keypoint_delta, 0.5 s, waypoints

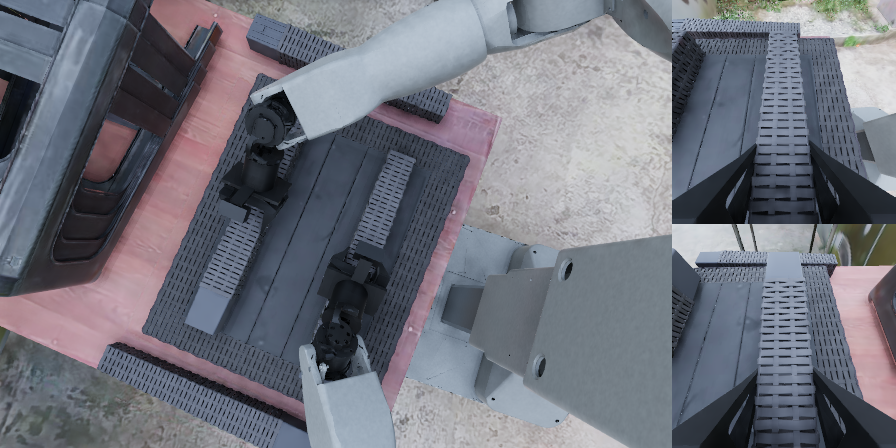R -162 839 103, -29 69 -67, -92 -1 39, 57. L 42 837 35, 25 71 66, 93 2 -37, 56. Camera 967, -1 99 11, 100 1 0

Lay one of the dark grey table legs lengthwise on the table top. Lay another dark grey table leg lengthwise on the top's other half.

R499501496487501507518503494 L503504502487498505518499495
